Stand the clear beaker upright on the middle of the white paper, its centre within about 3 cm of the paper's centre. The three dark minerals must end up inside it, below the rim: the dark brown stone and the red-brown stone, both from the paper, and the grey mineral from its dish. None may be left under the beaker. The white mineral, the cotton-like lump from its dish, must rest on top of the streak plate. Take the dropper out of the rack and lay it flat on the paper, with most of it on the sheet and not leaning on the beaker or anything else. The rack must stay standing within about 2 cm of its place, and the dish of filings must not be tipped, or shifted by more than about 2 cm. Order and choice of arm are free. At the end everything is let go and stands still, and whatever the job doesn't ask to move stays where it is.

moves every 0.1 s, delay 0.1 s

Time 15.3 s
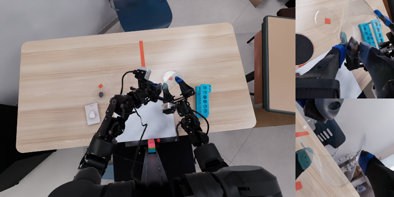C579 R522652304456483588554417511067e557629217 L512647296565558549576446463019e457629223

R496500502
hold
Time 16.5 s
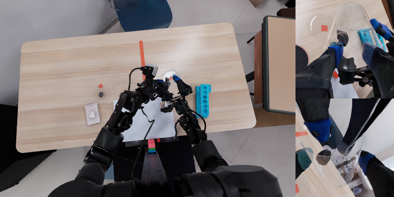C579 R521653305455483588552415510067e556629219 L519651301565557550576446463027e461628228

L500502499
L500502499
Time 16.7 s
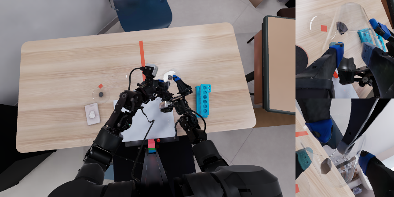C579 R521653305455483588552415510067e556629219 L519651301565557550575446463026e461628228

hold
hold
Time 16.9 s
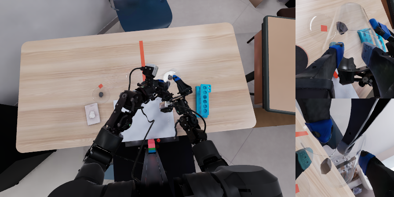C579 R521653305455483588552415510067e556629219 L519651301565557550576446463026e461628228

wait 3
L493495494
L485489488
L474486480500502502500
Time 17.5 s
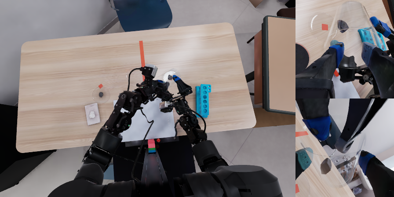C579 R521653305455483588552415510067e556629219 L517650299565558550576446463026e459628227

L465485475501503505500
L460507475503506514518
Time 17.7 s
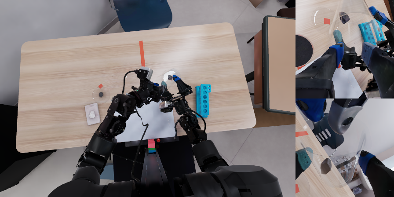C579 R521653305455483588552415510067e556629219 L511648295564560548577448462026e454628224

L460527475504509520518
L459541474503511524509
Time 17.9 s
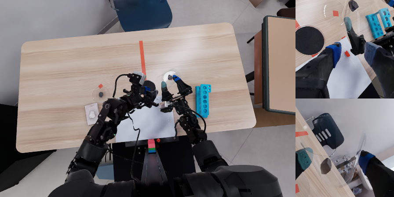C579 R521653305455483588552415510067e556629219 L503650290559565547580458458038e448626220

L461542475503512525500
L470542482503512524500
